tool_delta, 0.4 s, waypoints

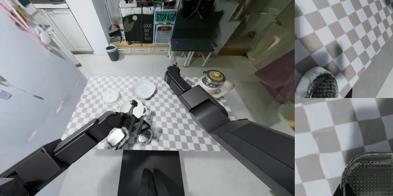R 182 535 462, 18 92 34, 95 -7 -31, 2. L -30 474 116, 74 67 4, 60 -64 -48, 100. Base. Camera 615, -1 87 50, 100 1 0

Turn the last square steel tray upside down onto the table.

R475496432539501519498 L546494504473507478501
